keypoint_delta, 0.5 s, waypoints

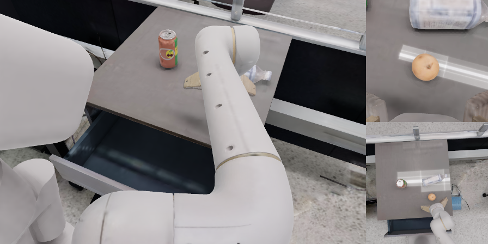R 107 559 570, 7 89 45, 99 0 -15, 177. Camera 641, 0 78 63, 100 0 0

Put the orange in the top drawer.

R503541518554498494445499510
